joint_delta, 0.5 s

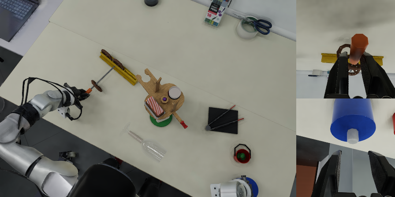R joints -83 -110 99 -31 -31 14 61, 224 -357 110, 29 -50 -82, 87 49 0, 35. L joints -28 97 -48 1 92 -20 17, 285 304 56, 59 -21 -78, 27 96 -6, 14. Camera 106 -58 940, 29 14 -95, 45 -89 0

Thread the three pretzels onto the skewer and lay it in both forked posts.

R500500500500500500500501 L504502500500500498498486
